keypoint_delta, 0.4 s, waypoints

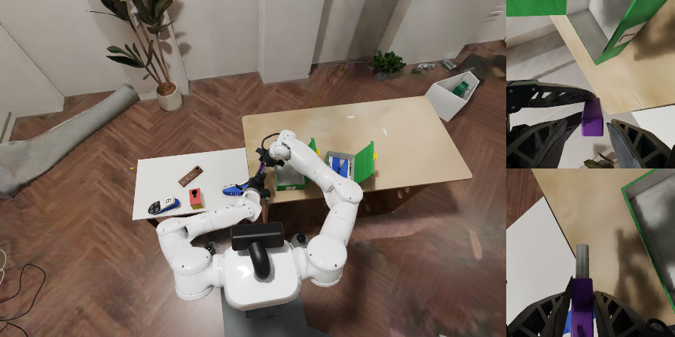R 24 1174 666, -35 92 17, 85 38 -35, 20. L 10 1159 628, 22 36 91, -49 84 -22, 39. Camera 1316, -2 88 48, 100 2 0

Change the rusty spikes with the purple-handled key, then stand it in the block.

R500500500516507493483492507 L505511518496505499500497502
